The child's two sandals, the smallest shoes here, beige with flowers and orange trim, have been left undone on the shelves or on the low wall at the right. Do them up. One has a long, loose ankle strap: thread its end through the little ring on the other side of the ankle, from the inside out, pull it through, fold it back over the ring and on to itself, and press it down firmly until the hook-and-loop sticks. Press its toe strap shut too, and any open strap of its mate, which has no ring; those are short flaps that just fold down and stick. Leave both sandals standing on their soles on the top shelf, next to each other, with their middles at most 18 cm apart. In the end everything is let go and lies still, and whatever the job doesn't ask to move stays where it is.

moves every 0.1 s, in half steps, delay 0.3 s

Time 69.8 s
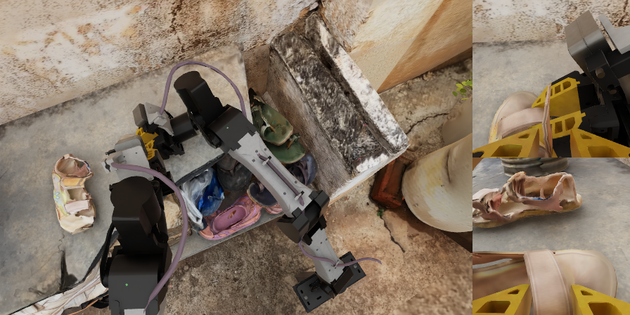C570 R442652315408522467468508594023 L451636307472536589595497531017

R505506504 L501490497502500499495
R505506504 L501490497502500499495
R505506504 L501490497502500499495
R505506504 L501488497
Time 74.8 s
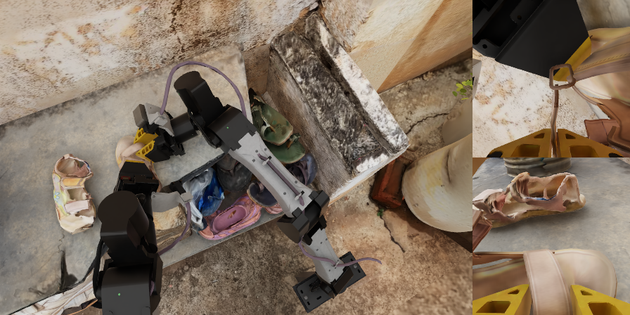C570 R442652315409521466467509594022 L445641303471536589458579455002

R503506508
R503506508
R503506508 L504502499
R503506508 L504504499501498502500
R503506508 L507504500501496502500
R503506508 L508502502501494502500
R503506508 L505498504502492503500
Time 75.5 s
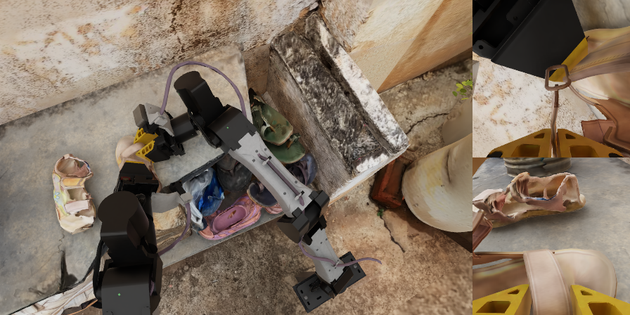C570 R442652315409521466467509594022 L445641303471536588458578454002

R503506508 L505496504502494503500
R503506508 L505496504
R503506508 L505496504
R503506508 L505496504
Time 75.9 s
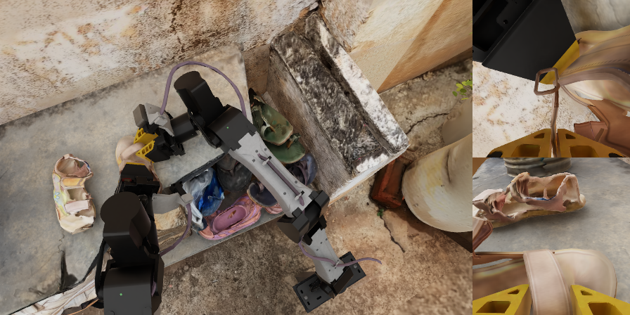C570 R442652315409521466467509594022 L445642302469537588458578453002

R503506508 L505496504
R503506508 L504498502
R503508508
R503508508
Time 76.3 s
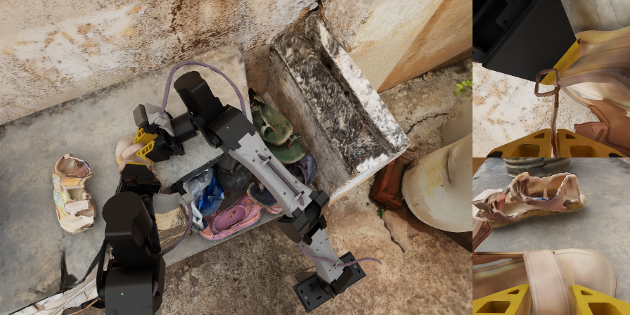C570 R443652314409521465466509594022 L445642302468536588458577453002

R503508508
R503508508
R503508508
R503508508 L504500502501502497500
